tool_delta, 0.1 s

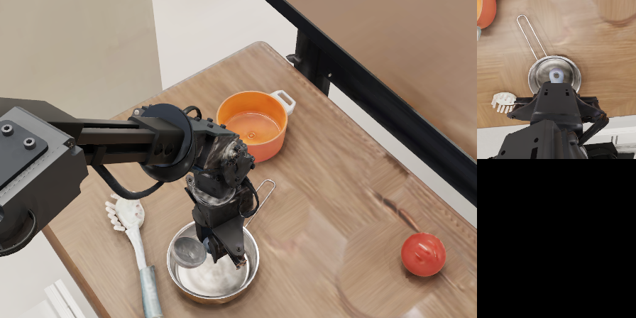R -23 555 308, 1 100 0, 52 0 -86, 19. Camera 617, 0 81 59, 100 0 0

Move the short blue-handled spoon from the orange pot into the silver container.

R501502501500499502481
